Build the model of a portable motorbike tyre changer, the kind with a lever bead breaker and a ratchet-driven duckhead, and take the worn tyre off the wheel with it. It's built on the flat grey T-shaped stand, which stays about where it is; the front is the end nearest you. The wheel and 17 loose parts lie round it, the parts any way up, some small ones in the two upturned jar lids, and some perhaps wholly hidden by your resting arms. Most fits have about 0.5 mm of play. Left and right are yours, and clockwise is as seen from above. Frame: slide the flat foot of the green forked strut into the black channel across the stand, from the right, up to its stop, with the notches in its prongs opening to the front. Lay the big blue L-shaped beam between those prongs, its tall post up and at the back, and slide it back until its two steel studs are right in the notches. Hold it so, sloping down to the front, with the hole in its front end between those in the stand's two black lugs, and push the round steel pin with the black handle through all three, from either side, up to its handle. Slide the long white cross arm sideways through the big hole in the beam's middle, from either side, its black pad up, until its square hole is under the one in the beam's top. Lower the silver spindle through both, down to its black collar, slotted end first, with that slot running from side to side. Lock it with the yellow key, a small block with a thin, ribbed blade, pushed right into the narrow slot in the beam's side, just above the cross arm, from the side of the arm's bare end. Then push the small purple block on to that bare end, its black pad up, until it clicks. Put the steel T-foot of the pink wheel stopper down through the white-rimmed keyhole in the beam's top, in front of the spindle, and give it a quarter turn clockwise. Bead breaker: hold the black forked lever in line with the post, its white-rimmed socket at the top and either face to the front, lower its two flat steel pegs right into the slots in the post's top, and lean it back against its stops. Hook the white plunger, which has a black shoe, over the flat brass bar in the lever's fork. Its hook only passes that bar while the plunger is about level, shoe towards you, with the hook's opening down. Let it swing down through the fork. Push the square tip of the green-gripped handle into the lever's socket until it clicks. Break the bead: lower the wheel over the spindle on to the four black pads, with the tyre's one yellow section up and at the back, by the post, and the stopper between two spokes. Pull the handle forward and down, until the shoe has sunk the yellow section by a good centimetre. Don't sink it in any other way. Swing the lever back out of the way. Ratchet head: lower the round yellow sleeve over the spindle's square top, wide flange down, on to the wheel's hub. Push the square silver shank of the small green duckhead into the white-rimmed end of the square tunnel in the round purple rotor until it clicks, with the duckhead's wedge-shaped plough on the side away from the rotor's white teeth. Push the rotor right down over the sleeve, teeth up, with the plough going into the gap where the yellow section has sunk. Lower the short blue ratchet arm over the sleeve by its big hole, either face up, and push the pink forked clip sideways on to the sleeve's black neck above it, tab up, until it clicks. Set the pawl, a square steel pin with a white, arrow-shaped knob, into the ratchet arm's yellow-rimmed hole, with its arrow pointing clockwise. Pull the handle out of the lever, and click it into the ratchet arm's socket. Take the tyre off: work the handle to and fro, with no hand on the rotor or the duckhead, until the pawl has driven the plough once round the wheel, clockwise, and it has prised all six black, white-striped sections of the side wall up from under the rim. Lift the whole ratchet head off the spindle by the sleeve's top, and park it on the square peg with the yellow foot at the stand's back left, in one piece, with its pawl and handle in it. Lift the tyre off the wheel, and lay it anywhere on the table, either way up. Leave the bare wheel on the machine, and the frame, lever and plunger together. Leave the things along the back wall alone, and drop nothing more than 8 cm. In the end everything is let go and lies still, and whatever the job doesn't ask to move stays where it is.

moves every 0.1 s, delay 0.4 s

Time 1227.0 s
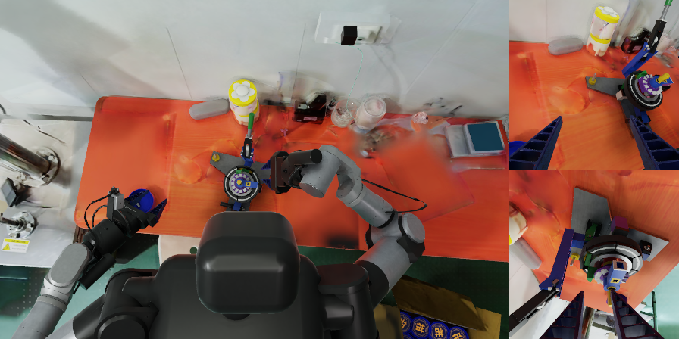C572 R509761334460588526503530405032e590721279 L425759314553539575585468457079e379699204

hold
R501500503501500499500e500500500
R502504510504499499500e499502499
R503508519507498498500e498505498
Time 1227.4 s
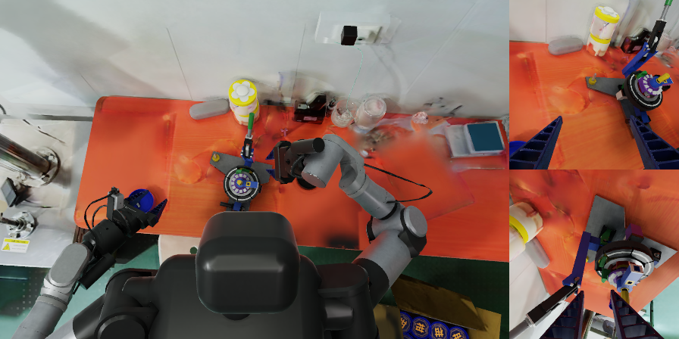C572 R511757338462588528507533406032e590718283 L425759314553539575585468457079e379699204

R506515526510498497500e496508497
R508519532513497495500e495511495
R513524536515496492500e494513494
R516527539516495489500e493514494
R521530538517493486500e492515493
